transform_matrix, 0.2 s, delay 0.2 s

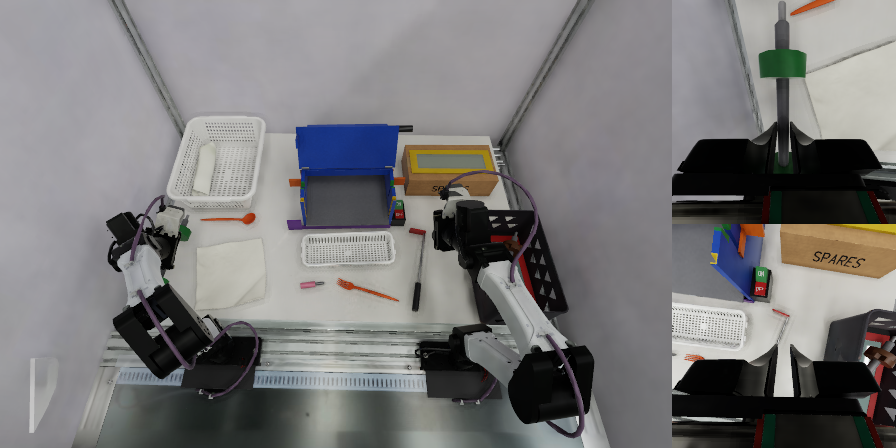R 290 -257 139, 75 14 -65, 18 -98 0, 18. L 226 475 90, 54 12 -83, -13 -97 -22, 17. Camera -171 2 960, 51 2 -86, 3 -100 0
right matrix: 0.638 0.183 0.748 0.290 0.119 -0.983 0.139 -0.257 0.761 0.000 -0.649 0.139; gripper: 0.018
left matrix: 0.829 -0.133 0.544 0.226 -0.231 -0.966 0.116 0.475 0.510 -0.222 -0.831 0.090; gripper: 0.017

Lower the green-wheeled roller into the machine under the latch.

right matrix: 0.639 0.183 0.747 0.290 0.120 -0.983 0.139 -0.257 0.760 0.001 -0.650 0.139; gripper: 0.017
left matrix: 0.811 -0.306 0.499 0.218 -0.395 -0.915 0.081 0.428 0.431 -0.263 -0.863 0.130; gripper: 0.000
